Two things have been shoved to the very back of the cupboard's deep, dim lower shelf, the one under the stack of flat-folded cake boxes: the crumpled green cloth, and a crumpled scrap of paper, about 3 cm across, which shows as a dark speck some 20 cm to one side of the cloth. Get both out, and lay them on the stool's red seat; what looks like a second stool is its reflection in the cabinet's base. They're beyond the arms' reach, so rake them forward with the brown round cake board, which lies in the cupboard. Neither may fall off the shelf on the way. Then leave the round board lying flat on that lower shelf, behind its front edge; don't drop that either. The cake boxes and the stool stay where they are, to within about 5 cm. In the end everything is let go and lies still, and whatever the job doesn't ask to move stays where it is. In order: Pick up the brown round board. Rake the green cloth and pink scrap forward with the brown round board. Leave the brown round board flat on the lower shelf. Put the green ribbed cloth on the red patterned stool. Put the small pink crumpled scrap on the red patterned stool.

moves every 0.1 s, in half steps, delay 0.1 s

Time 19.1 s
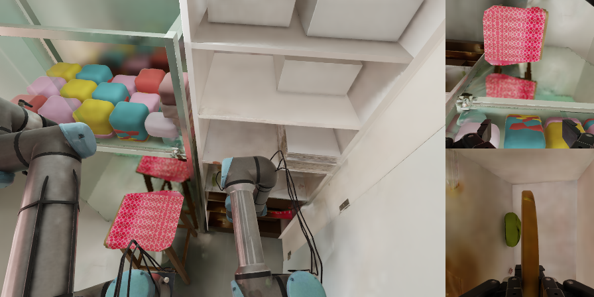C550 R533768438518527595505404526019 L384631355501589545400500502087

R509528724508500499490
R511528722510500497490
R513528714510500497490
R514528704510500497490
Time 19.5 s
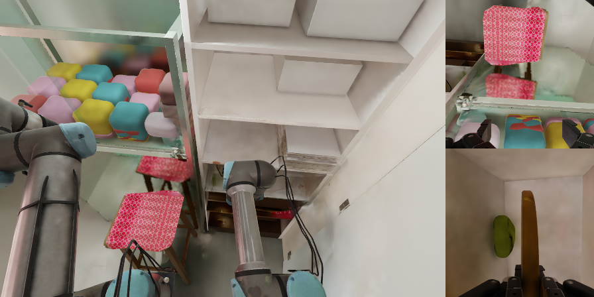C550 R534771465518523596505403523019 L384631355501589545400500502087

R513524678508500497490
R511520654508500499490
R509516615
R506512585
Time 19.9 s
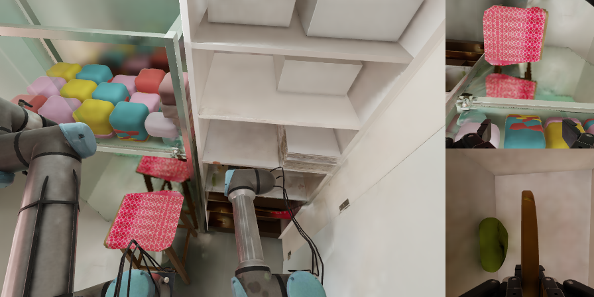C550 R535774486519520596504402519019 L384631355501589545400500502087

R505508553
R503504530
R500502516
R501500508
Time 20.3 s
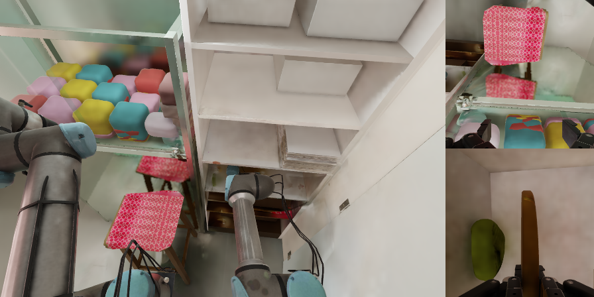C550 R536775492519519596504402518019 L384631355501589545400500502087

R500500504
hold
hold
hold
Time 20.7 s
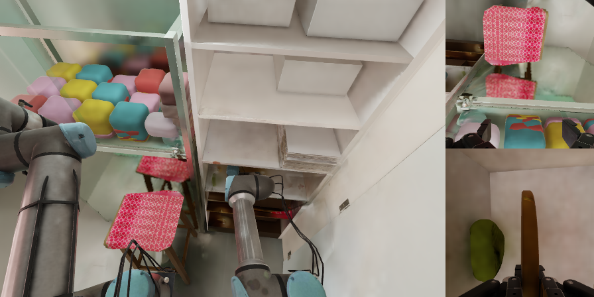C550 R536775493519519596504402518019 L384631355501589545400500502087

hold
R500510502494500499490
R501520506490500501490
R501534508482500502490
R503544512476500504490
R501536494480500504490
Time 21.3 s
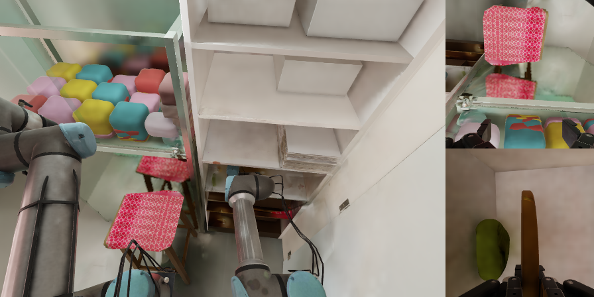C550 R536779493518524595504403524019 L384631355501589545400500502087

R498526476483500504490
R495518449492500503490
R493510427
R491508411
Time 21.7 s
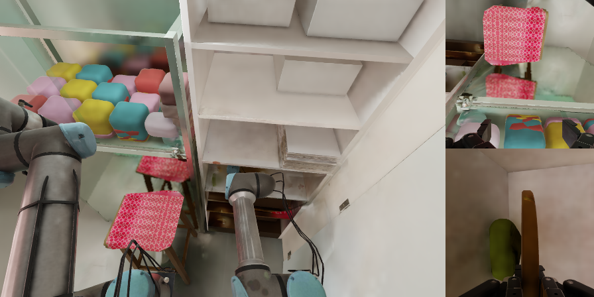C550 R536783490518530594506405530019 L384631355501589545400500502087

R487506402
R489502405502500500490
R489500408
R491480431508500499490
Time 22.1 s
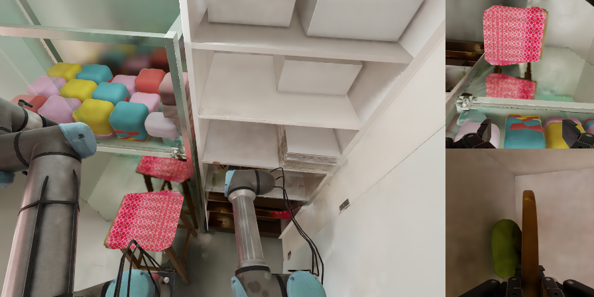C550 R534784478518530594506405530019 L384631355501589545400500502087

R493462451514500497490
R497452486516500498490
R501446514518500496490
R504460561514500497490
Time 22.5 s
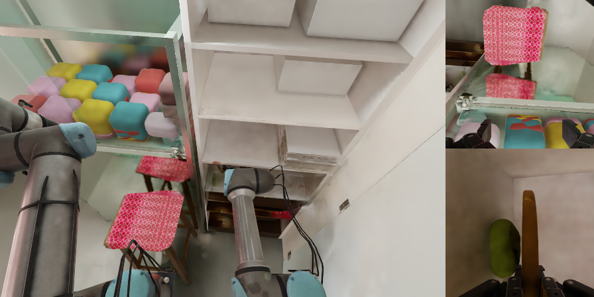C550 R534781473518526595505403525019 L384631355501589545400500502087

R508476599510500499490
R513502618502500500490
R514518628494500501490
R512530606482500502490
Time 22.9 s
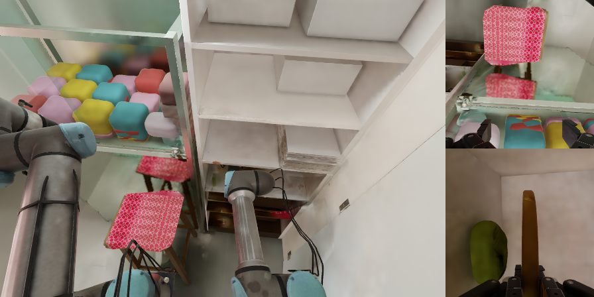C550 R535779485518522596504402522019 L384631355501589545400500502087

R510540583473500505490
R504536543471500505490
R499530510473500505490
R489518467477500506490
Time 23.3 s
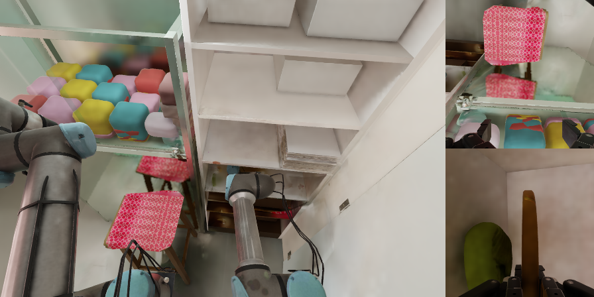C550 R536784494518533593506405532019 L384631355501589545400500502087

R480502434482500504490
R471496405483500504490
R463490384486500503490
R462486374486500503490
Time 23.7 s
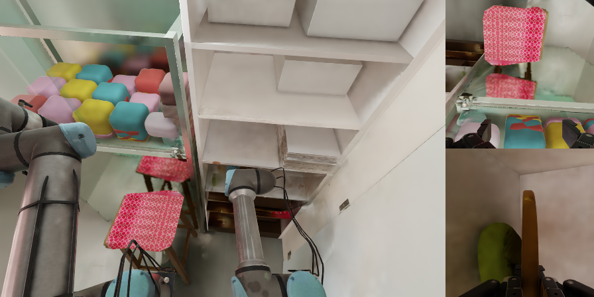C550 R533785485517540590507408540019 L384631355501589545400500502087

R461484368486500503490
R461480366486500503490
R461476364485500505490
R461474364486500503490
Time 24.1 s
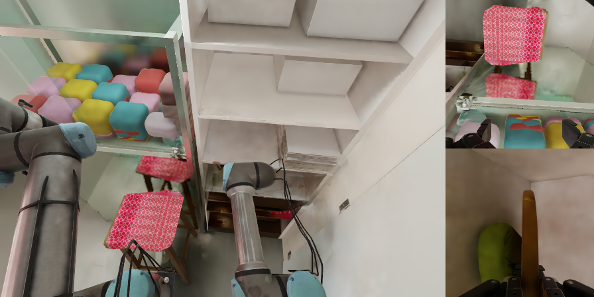C550 R529784469517546587508411545019 L384631355501589545400500502087

R461472364488500503490
R461474366490500503490
R461476366490500503490
R461480366492500501490
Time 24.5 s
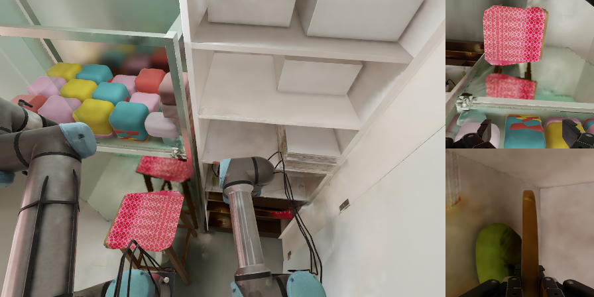C550 R524782453516551584509414550019 L384631355501589545400500502087

R461482366494500501490
R461484364
R461486364
R462486370498502502490
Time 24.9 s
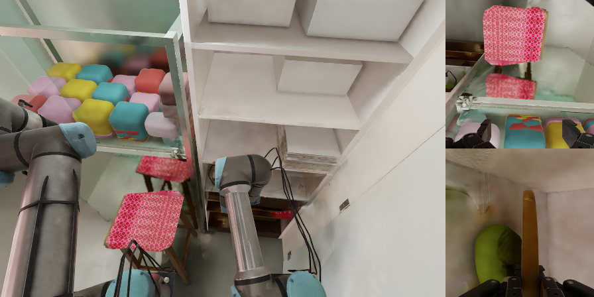C550 R519780437516554583509416553019 L384631355501589545400500502087

R466488376
R472488399
R478490419
R485490446
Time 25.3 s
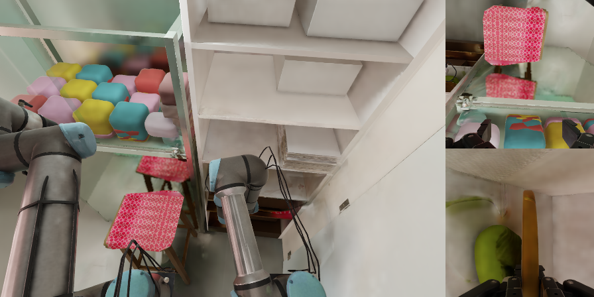C550 R515780423516554582510416554019 L384631355501589545400500502087

R491492469
R494492483
R497494494
R498494498
